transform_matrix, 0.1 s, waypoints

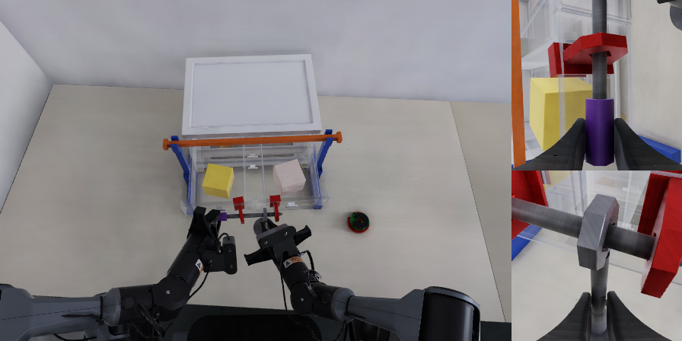R 223 -22 139, 77 40 -50, 47 -88 0, 10. L 215 97 207, 83 -22 -52, -54 -3 -84, 19. Camera 10 -6 937, 41 2 -91, 5 -100 0
right matrix: 0.441 0.466 0.767 0.223 0.234 -0.885 0.403 -0.022 0.867 0.002 -0.499 0.139; gripper: 0.010
left matrix: -0.175 -0.535 0.826 0.215 -0.974 -0.026 -0.224 0.097 0.141 -0.844 -0.517 0.207; gripper: 0.019

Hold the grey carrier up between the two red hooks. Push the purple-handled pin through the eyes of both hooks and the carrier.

right matrix: 0.438 0.468 0.767 0.222 0.235 -0.884 0.405 -0.016 0.868 0.003 -0.497 0.141; gripper: 0.000
left matrix: -0.181 -0.529 0.829 0.215 -0.973 -0.029 -0.230 0.083 0.146 -0.848 -0.509 0.205; gripper: 0.000
